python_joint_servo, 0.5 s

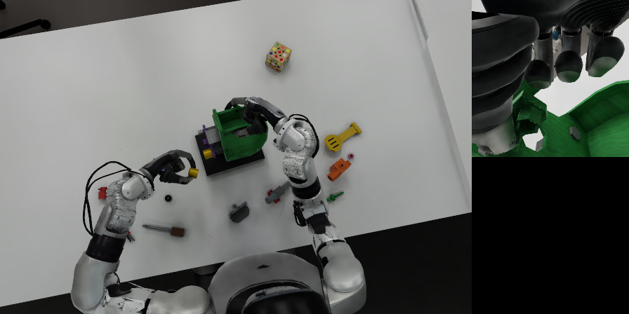R joints -44 -8 5 -7 -44 43 63, 373 2 216, -7 84 -54, -99 -10 -2, 49, tips -11 -71 135, -12 -133 134, 2 -77 89, 16 -82 84, 33 -86 75. L joints -37 76 -38 -10 -40 20 -37, 286 117 160, -39 -76 -53, 92 -25 -31, 21, tips -4 79 133, -6 113 132, 3 80 84, 18 83 80, 32 84 73. Camera 136 38 864, 24 -4 -97, -17 -99 0
right.servo_j([-0.776, -0.139, 0.096, -0.120, -0.763, 0.757, 1.093])
right.gripper.move(0.049)
right.move_thumb(-0.011, -0.071, 0.135)
right.move_index(-0.012, -0.133, 0.134)
right.move_middle(0.002, -0.077, 0.089)
right.move_ring(0.016, -0.082, 0.084)
right.move_little(0.033, -0.086, 0.075)
left.servo_j([-0.652, 1.323, -0.656, -0.169, -0.694, 0.343, -0.647])
left.gripper.move(0.021)
left.move_thumb(-0.004, 0.079, 0.133)
left.move_index(-0.006, 0.113, 0.132)
left.move_middle(0.003, 0.080, 0.084)
left.move_ring(0.018, 0.083, 0.080)
left.move_little(0.032, 0.084, 0.073)

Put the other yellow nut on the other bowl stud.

right.gripper.move(0.035)
right.move_thumb(-0.011, -0.070, 0.135)
left.servo_j([-0.816, 1.141, -0.703, 0.124, -0.825, 0.690, -0.673])
left.gripper.move(0.006)
left.move_thumb(-0.004, 0.078, 0.133)
